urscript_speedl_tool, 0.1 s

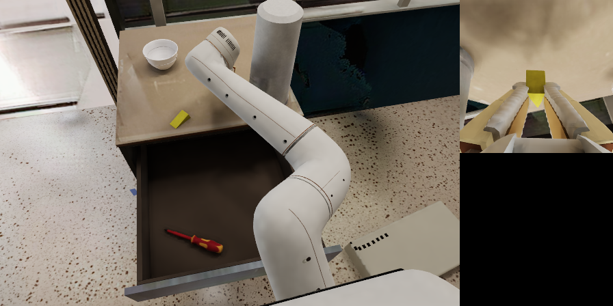R -30 599 710, 0 78 63, -98 -13 16, 16. Camera 669, 0 82 57, 100 0 0

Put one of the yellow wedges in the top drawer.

speedl(in_tool([0.080, 0.016, -0.110, -0.29, -0.06, 0.13]), a=5)
rq_move(255)
